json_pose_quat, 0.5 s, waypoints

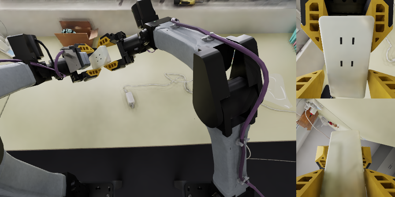R 410 148 163, -16 93 -32, -76 -32 -56, 54. L 411 189 141, 54 -78 -31, -78 -32 -54, 59. Camera 56 4 552, 45 0 -89, 0 -100 0
{"right": {"position": [0.410, 0.148, 0.163], "rotation": [0.498, -0.753, 0.300, 0.308], "gripper": 0.054}, "left": {"position": [0.411, 0.189, 0.141], "rotation": [0.105, 0.572, -0.572, 0.578], "gripper": 0.059}}

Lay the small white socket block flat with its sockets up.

{"right": {"position": [0.409, 0.148, 0.164], "rotation": [0.496, -0.754, 0.300, 0.308], "gripper": 0.013}, "left": {"position": [0.411, 0.189, 0.134], "rotation": [0.107, 0.579, -0.566, 0.577], "gripper": 0.012}}
